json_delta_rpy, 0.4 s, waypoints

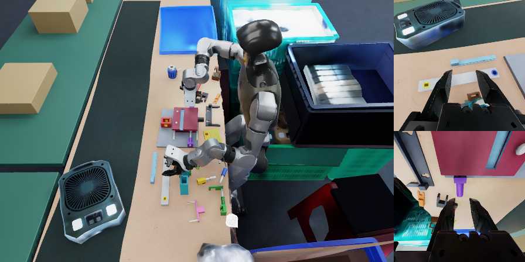R 242 -147 67, -2 -25 -97, 100 -7 0, 25. L 355 228 73, 78 -13 -62, -20 -98 -5, 44. Camera 260 737 948, -3 -61 -79, -100 5 0

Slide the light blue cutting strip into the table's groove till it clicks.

{"right": {"position": {"x": 0.1, "y": 0.1, "z": 0.1}, "grip": 0.32}, "left": {"position": {"x": 26.1, "y": 17.9, "z": -25.6}, "rotation": {"roll": -2.8, "pitch": -0.7, "yaw": 10.1}, "grip": 0.55}}
